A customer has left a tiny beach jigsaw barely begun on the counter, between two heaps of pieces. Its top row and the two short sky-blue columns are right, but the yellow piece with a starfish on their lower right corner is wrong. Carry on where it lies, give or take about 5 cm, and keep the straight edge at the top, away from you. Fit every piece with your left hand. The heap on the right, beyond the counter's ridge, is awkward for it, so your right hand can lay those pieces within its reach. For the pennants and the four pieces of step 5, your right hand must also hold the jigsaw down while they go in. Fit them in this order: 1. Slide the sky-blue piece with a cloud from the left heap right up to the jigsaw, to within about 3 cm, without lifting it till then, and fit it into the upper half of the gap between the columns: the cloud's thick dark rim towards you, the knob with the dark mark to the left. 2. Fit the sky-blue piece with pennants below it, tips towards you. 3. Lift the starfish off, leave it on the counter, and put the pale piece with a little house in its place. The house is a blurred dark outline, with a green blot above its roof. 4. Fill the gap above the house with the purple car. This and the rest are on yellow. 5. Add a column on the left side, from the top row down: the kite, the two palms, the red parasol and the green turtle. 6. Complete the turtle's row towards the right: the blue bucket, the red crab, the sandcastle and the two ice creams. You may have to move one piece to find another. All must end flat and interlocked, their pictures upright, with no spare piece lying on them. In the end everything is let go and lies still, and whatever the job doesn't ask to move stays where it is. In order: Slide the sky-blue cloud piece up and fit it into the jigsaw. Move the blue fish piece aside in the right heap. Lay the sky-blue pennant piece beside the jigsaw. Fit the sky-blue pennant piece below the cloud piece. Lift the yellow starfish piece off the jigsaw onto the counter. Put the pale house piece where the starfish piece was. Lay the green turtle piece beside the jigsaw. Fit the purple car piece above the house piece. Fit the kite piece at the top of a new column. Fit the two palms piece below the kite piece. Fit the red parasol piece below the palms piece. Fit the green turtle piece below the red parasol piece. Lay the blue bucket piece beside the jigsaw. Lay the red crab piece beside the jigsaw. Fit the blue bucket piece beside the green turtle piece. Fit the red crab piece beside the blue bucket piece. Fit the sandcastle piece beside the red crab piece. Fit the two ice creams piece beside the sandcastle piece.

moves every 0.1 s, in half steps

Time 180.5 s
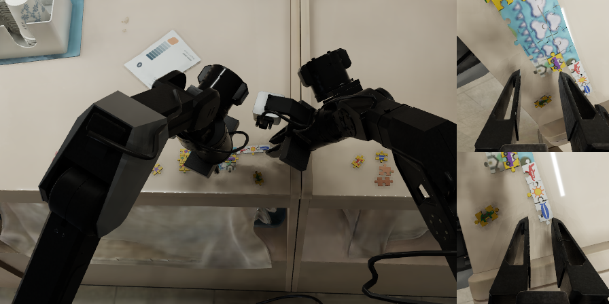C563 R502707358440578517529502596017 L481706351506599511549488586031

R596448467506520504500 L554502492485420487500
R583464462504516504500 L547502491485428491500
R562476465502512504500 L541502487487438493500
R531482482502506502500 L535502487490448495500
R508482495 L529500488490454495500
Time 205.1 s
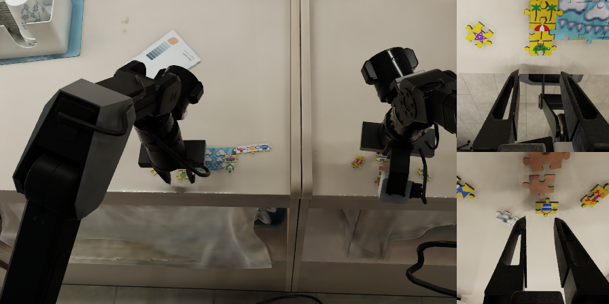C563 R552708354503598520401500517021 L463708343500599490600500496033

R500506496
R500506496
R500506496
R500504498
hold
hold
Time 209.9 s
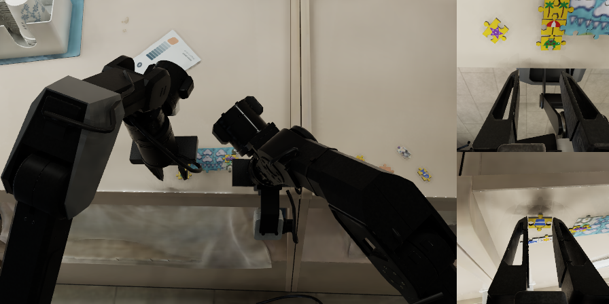C563 R497710345488593533401487500018 L461705344501600491600499496033

R492514495
R494502500
hold
R502502498
R502502498500500498514
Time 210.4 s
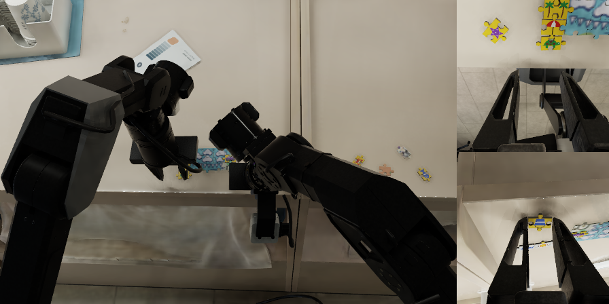C563 R496711345487593535401486500021 L461705344501600491600499496033

R502502498500500498506
R504500498
R506500500
R502492502
R500484504
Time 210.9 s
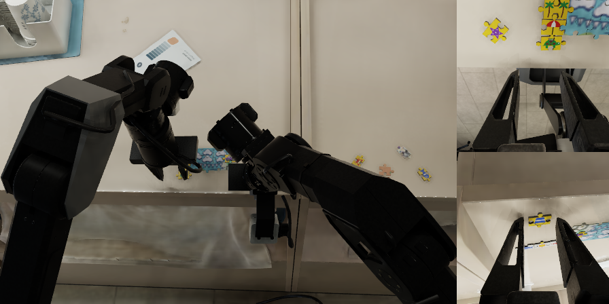C563 R496711345488593535401487500025 L461705344501600491600499496033

R498476504
R496468504
R495468508
R493472511504500504500
R493476509506500504500
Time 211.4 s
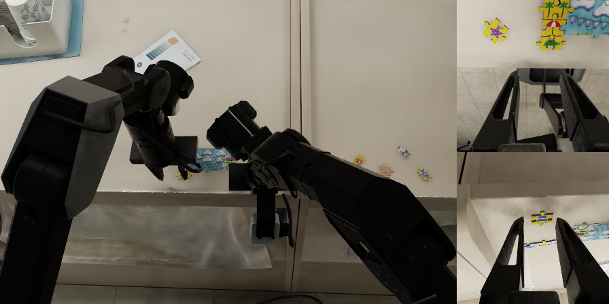C563 R497710344490594533401489500025 L461705344501600491600499496033

R493478509506500504500
R494480506
R495480508
R496484506
R496490504
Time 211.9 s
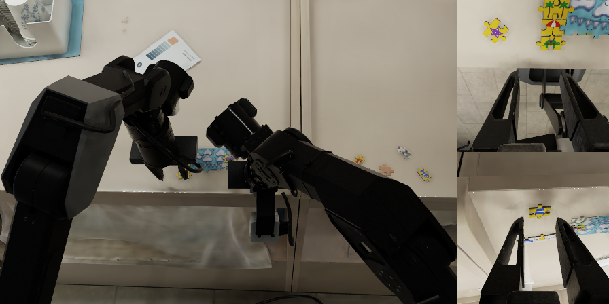C563 R496708344489593534401488500025 L461705344501600491600499496033

R498494502
hold
hold
hold
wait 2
R506486504496520506492
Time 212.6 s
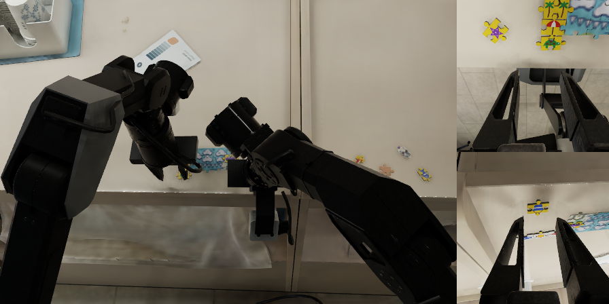C563 R496707345489593535401487503023 L461705344501600491600499496033

R514474505493538513492
R521470509493554517500
R527476510491564519500
R531488510489576521500
R535496510490586523500
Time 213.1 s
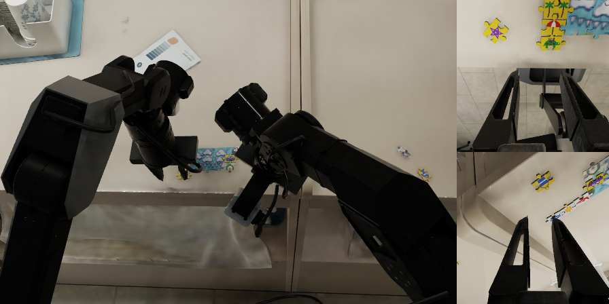C563 R502702346492594533424473559018 L461705344501600491600499496033

R537500509492590523500
R539500509492590523500
R539500507492588523500
R540504505491590521500
R540504503491590521500
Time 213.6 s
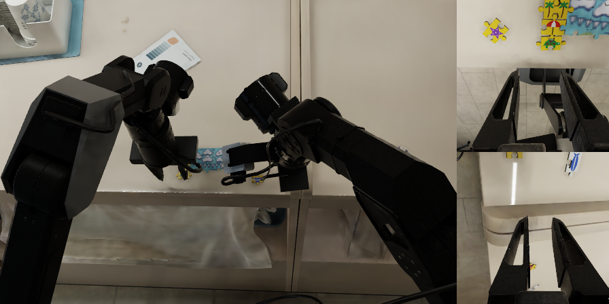C563 R510702349498595531502469595018 L461705344501600491600499496033

R540504503491590519500
R540502505493592519500
R538502505497592518500
R540504503497590518500
R542504499497590516500
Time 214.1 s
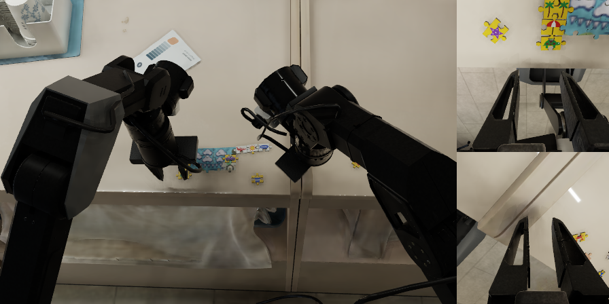C563 R519702350505596526579480558018 L461705344501600491600499496033

R542502499497592516500
R540502499497592516500
R540502497499590514500
R540502497501592512500
R534502498501582512500
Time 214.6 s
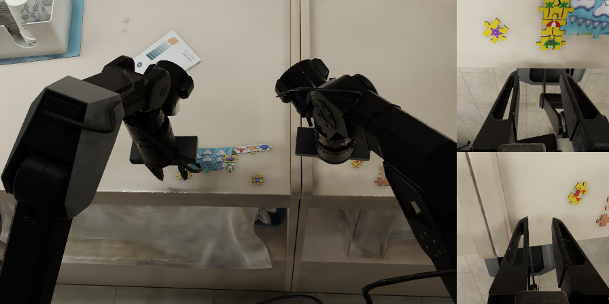C563 R529702349510597520597495477018 L461705344501600491600499496033

R532502496501572510500
R528500496501562508500
R526502494500554506500
R524518500500528502500
R525534506498506500500
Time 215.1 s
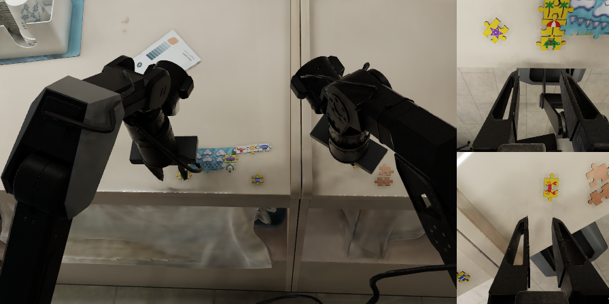C563 R534704349512598517578501438018 L461705344501600491600499496033

R523538508
R522538504
R514526499
R506512498
R502506498
